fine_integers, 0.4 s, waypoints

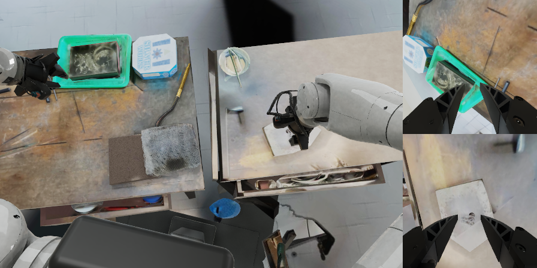R 408 -240 28, 0 0 -100, 95 31 0, 48. L 378 441 106, 32 -16 -94, -71 61 -34, 39. Camera 109 -31 874, 26 6 -96, 23 -97 0
40845,-23955,2763,-18458,-25406,-61,4820,37850,44061,10640,-12212,26176,-4133,3917

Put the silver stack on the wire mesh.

40798,-24052,1959,-18444,-25427,-45,4748,37857,44067,10649,-12226,26167,-4121,3992
